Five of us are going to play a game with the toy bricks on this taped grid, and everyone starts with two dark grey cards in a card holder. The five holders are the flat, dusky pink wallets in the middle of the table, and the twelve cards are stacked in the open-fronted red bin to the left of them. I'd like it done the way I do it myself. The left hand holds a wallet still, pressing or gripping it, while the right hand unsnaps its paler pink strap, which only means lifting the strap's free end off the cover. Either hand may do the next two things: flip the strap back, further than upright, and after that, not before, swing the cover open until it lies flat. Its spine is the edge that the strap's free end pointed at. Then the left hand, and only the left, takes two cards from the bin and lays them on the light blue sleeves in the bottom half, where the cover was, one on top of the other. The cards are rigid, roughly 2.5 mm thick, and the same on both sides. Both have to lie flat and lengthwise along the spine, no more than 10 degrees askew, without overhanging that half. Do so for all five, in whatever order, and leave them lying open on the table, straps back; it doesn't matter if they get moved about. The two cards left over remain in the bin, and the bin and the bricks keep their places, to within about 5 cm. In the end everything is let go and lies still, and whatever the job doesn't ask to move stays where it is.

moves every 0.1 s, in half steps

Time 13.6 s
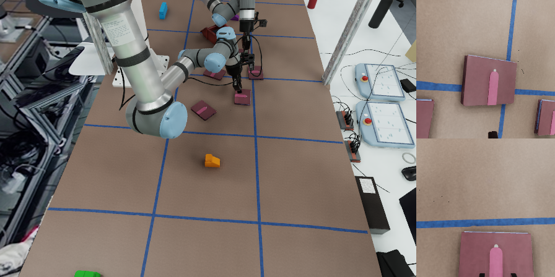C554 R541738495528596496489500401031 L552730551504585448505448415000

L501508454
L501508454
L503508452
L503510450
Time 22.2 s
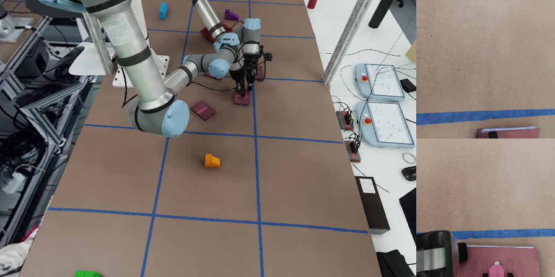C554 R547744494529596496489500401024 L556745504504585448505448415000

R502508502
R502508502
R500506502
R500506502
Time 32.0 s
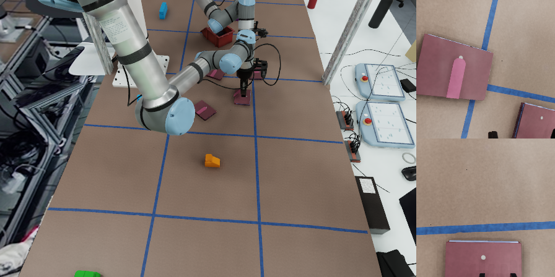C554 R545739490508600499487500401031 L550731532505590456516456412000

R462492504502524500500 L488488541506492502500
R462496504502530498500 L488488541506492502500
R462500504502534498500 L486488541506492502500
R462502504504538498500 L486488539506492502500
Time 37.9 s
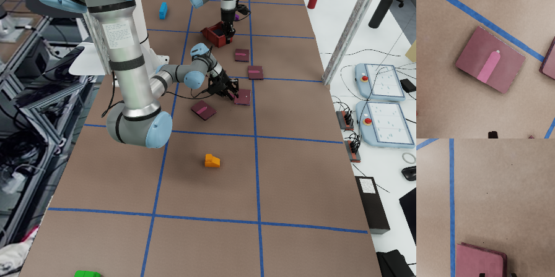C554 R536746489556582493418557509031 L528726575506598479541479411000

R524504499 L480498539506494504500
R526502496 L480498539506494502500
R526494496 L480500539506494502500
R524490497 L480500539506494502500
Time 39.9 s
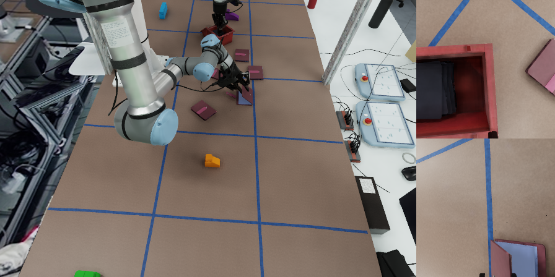C554 R548734489557582493419557510031 L517725598503600492553492415000

R538482500 L480500539506494502500
R538484500 L482500539506494502500
R540486500 L482500539506494502500
R540490500 L482500539506494502500
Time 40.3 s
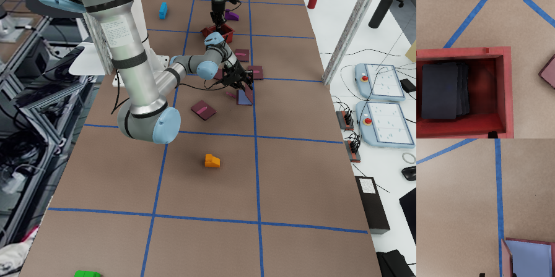C554 R552732489557582493419557510031 L515725603502600495555495417000

R542492499 L482502539506492502500
R542494497 L482502539506492502500
R542494497 L482502541506492502500
R542496497 L482502541506494504500
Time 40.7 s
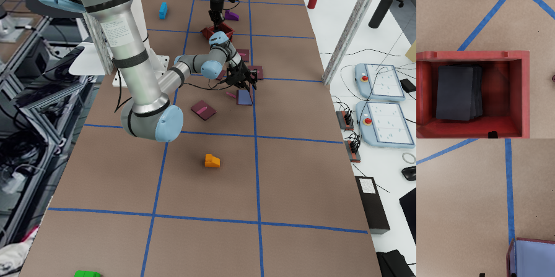C554 R556731489557582493419557510031 L513725607502600497557497418000

R542496497 L482502541506494504500
R542496497 L482502539504494504500
R542500497 L482500539
R542502497500500502500 L482500539
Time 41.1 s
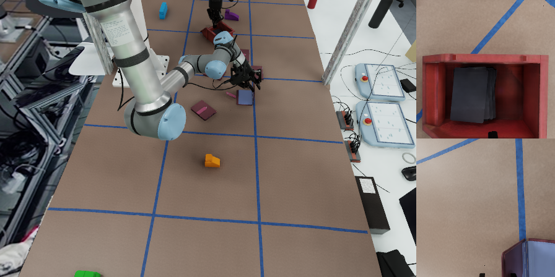C554 R561731489557582493419557510031 L511726613500600500559500420000

R540504498500500504500 L486500533
R540508498 L490500527
R540510498500500506500 L493500518
R540510496500500508500 L497500512
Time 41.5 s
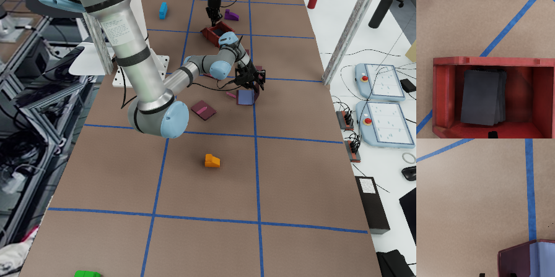C554 R566732489555583493418556510031 L509726616500600500560500420000

R538512496500500508500 L498500506
R538514494500500508500
R532514494500500508500
R528514494500500506500
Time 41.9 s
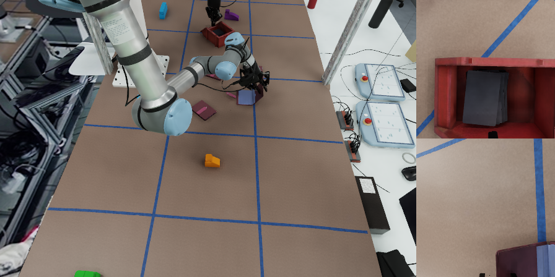C554 R570734489552585493416553510031 L509726617500600500560500420000

R520500495
R514488495
R510478493
R506472496500494502500
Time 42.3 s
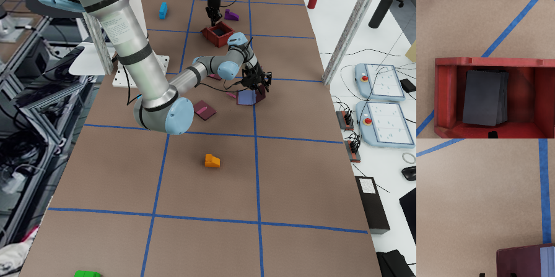C554 R571734488551586494415552510031 L509726617500600500560500420000

R504470498500488500500
R504470498500482500500
R504474496500480500500
R504474496500480500500
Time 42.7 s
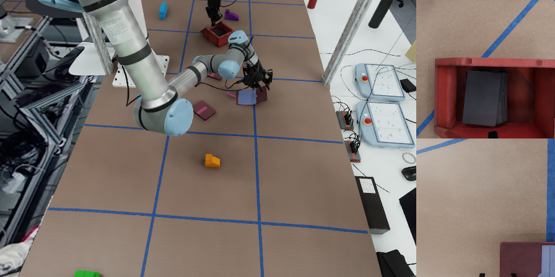C554 R571730489551586497414552505031 L509726617500600500560500420000

R504478496500482500500
R502480496500484500500
R502482498500486500500
R502482498500488500500
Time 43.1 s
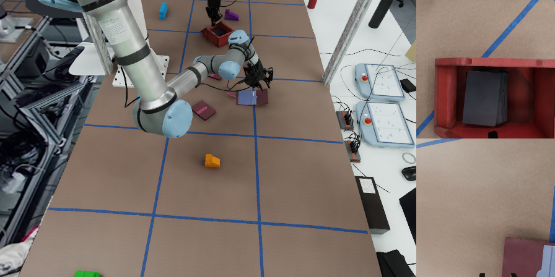C554 R571728489551586501414551499031 L509726617500600500560500420000

R502484498500490500500
R504486498500490500500
R504486496500492500500
R504488496500492500500
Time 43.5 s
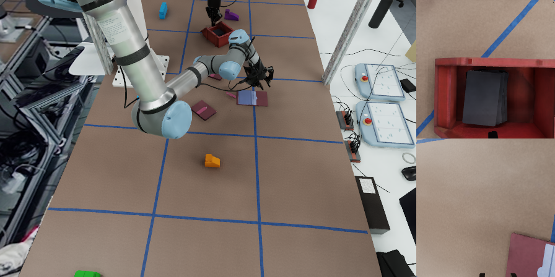C554 R571726489551586503414551495031 L509726617500600500560500420000

R504488496500492500500
R502488498500492500500
R502490498500494500500
R502490498500494500500
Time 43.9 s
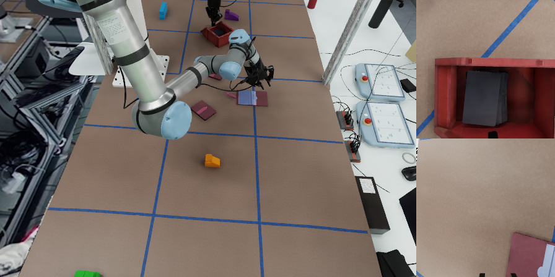C554 R571725489551586504415551493031 L509726617500600500560500420000

R502490496
R504490496500494500500
R504490496500494500500
R504490496500494500500
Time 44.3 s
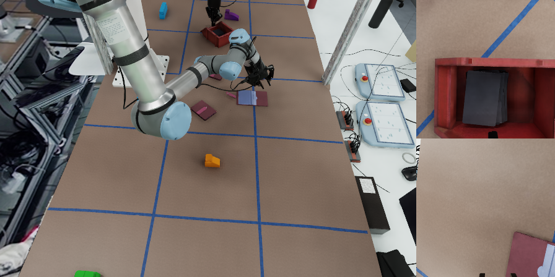C554 R571724489551586506415551490031 L509726617500600500560500420000

R502490498500494500500
R502490498
R502492498
R502494498
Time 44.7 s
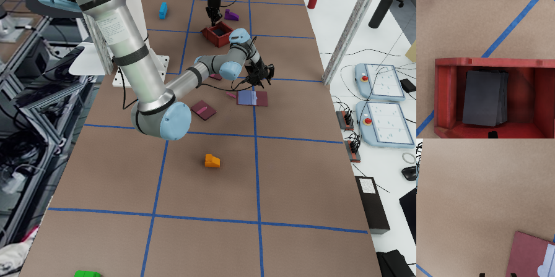C554 R571724489551586507415551489031 L509726617500600500560500420000

R504496496
R504496496
R504498496
R502498498
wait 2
R502500496498498500500
R500500492496494500500
R497502486490488501500
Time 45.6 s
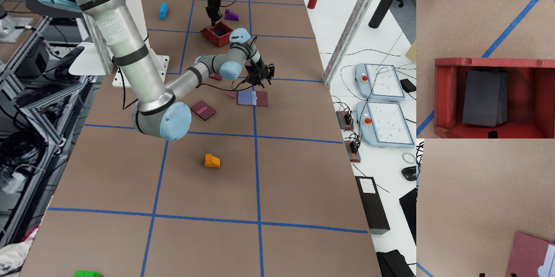C554 R571723488551586507415551487031 L509726617500600500560500420000

R495504478486480503500
R492506472480472503500
R490508465476464505500
R485508459470456506500
